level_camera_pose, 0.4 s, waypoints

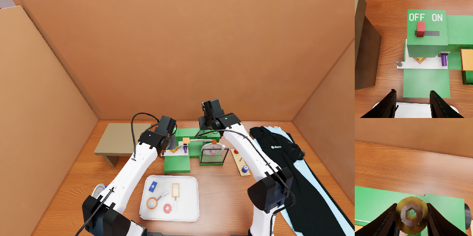R 133 568 525, -10 72 69, 99 0 15, 30. L -77 592 415, 0 82 57, 100 0 0, 36. Camera 863, -2 71 70, 100 3 0
R533642381490572569599500515030 L481648354500582557600500500036

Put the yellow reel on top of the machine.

R533643381490572568599500514020
